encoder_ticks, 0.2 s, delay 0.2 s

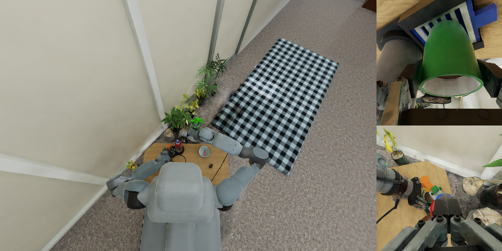R joints 2 44 -54 107 52 -35 -24, 424 53 372, 12 69 -71, 99 -17 0, 0. L joints 53 -49 25 -106 104 -26 56, 396 143 131, 50 -4 -86, 8 100 0, 66. Camera -4 -20 1557, 42 -1 -91, 2 -100 2
2074,2547,1436,3270,2640,1647,1778,0,2655,1488,2336,844,3227,1748,2683,66

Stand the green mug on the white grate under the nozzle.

2074,2547,1436,3270,2640,1647,1778,0,2654,1486,2340,846,3228,1749,2688,82
